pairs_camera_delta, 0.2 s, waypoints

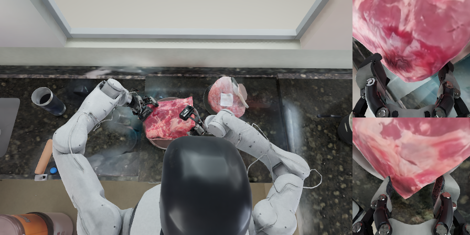R 82 53 1125, -43 12 90, 62 -69 39, 72. L -130 -36 1159, 66 32 69, -63 74 26, 90. Camera 1164, -1 -35 -94

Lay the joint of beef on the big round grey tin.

R: position x=-21 y=+0 z=-10 rotation rx=+1.0 ry=-3.4 rz=-0.9 grip=-4 | L: position x=+29 y=+0 z=-14 rotation rx=-0.6 ry=+4.4 rz=+0.5 grip=-6
